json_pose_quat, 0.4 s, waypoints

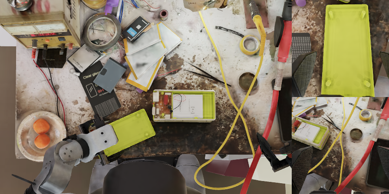R 162 -276 194, 74 33 -59, 37 -93 -5, 82. L 153 81 44, 29 -60 -75, -91 -42 -3, 81. Camera 101 3 977, 16 0 -99, 1 -100 0
{"right": {"position": [0.162, -0.276, 0.194], "rotation": [0.107, -0.878, -0.156, -0.440], "gripper": 0.082}, "left": {"position": [0.153, 0.081, 0.044], "rotation": [0.182, 0.785, -0.508, 0.305], "gripper": 0.081}}

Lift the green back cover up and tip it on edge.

{"left": {"position": [0.151, 0.078, 0.018], "rotation": [0.158, 0.773, -0.521, 0.325], "gripper": 0.082}}
